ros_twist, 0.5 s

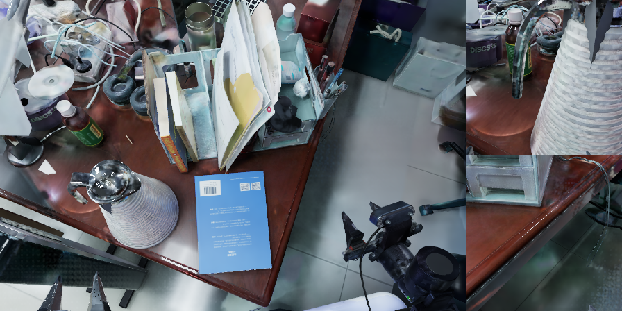R 244 -283 102, 91 13 -39, 10 -99 -8, 65. L 227 265 188, 98 -11 -16, -11 -99 -3, 60. Camera 151 8 779, 38 -8 -92, -22 -97 0

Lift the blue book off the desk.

right_twist: {linear: {x: -0.051, y: 0.052, z: -0.077}, angular: {x: 1.42, y: 1.27, z: 0.18}}
right_gripper: {position: 0.064}
left_twist: {linear: {x: -0.060, y: -0.179, z: 0.146}, angular: {x: 0.78, y: 0.79, z: -0.72}}
left_gripper: {position: 0.060}
